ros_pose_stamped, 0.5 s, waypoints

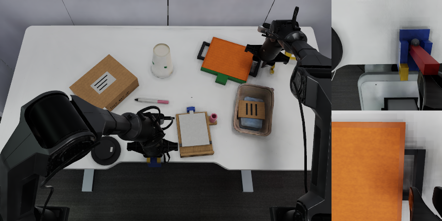R 537 -331 57, 16 -4 -99, -35 -94 -2, 22. L 201 45 66, 0 -2 -100, 0 -100 2, 0. Camera 10 -2 857, 39 2 -92, 1 -100 -1
right_pose: {position: {x: 0.5366, y: -0.3312, z: 0.0567}, orientation: {x: 0.980, y: -0.179, z: 0.081, w: 0.007}}
right_gripper: {position: 0.0220}
left_pose: {position: {x: 0.2008, y: 0.0451, z: 0.0660}, orientation: {x: 1.000, y: 0.002, z: 0.001, w: 0.008}}
left_gripper: {position: 0.0000}

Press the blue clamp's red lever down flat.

right_pose: {position: {x: 0.5369, y: -0.3313, z: 0.0569}, orientation: {x: 0.980, y: -0.179, z: 0.081, w: 0.007}}
right_gripper: {position: 0.0222}
left_pose: {position: {x: 0.2439, y: 0.0484, z: 0.0626}, orientation: {x: 1.000, y: 0.002, z: -0.003, w: 0.001}}
